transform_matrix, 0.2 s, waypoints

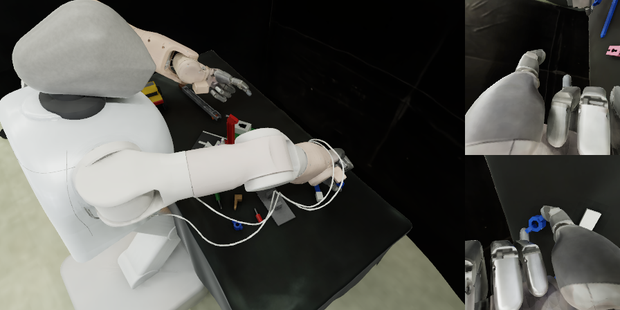R 620 -358 47, 31 -64 -70, -90 -44 0, 39, tips -49 -73 200, -46 -122 200, -22 -78 97, -3 -80 91, 16 -85 80. L 521 46 226, 32 -94 -11, 45 25 -86, 51, tips -49 67 198, -47 129 199, -25 78 97, -3 80 93, 15 86 83. Camera -18 -594 950, 36 49 -79, 80 -61 -1
right matrix: 0.312 -0.896 0.315 0.620 -0.628 -0.443 -0.639 -0.358 0.713 0.002 -0.702 0.047; gripper: 0.039; thumb: -0.049 -0.073 0.200; index: -0.046 -0.122 0.200; middle: -0.022 -0.078 0.097; ring: -0.003 -0.080 0.091; little: 0.016 -0.085 0.080
left matrix: -0.834 0.449 0.320 0.521 -0.224 0.255 -0.941 0.046 -0.504 -0.856 -0.112 0.226; gripper: 0.051; thumb: -0.049 0.067 0.198; index: -0.047 0.129 0.199; middle: -0.025 0.078 0.097; ring: -0.003 0.080 0.093; little: 0.015 0.086 0.083

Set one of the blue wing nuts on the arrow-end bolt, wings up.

right matrix: 0.341 -0.892 0.297 0.602 -0.614 -0.450 -0.649 -0.367 0.712 0.039 -0.701 0.052; gripper: 0.023
left matrix: -0.834 0.449 0.321 0.521 -0.224 0.255 -0.941 0.046 -0.504 -0.856 -0.112 0.225; gripper: 0.053; thumb: -0.049 0.068 0.198
